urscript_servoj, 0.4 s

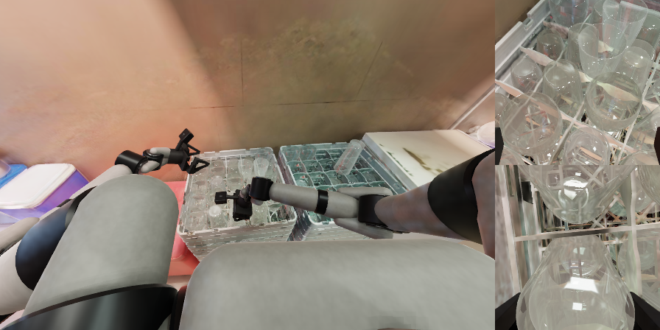R joints -26 17 -69 -102 -12 59 -43, 380 101 807, -1 34 -94, 100 1 0, 59. L joints 0 64 -1 -112 37 17 -48, 546 244 966, 47 -71 -53, -83 -56 1, 89. Torso joints 688. Base. Camera 64 61 1410, 70 -1 -71, -2 -100 0
servoj([-0.4500, 0.2986, -1.1975, -1.7829, -0.2175, 1.0352, -0.7439]) # right
rq_move(88) # right
servoj([-0.0085, 1.1200, -0.0206, -1.9466, 0.6401, 0.2963, -0.8420]) # left
rq_move(2) # left
set_torso([0.688])
set_base([0.000, 0.000, 0.0000])

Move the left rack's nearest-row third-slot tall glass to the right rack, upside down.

servoj([-0.4563, 0.3020, -1.1975, -1.7968, -0.2153, 1.0424, -0.7491]) # right
rq_move(205) # right
rq_move(0) # left
set_base([0.000, 0.000, 0.0001])
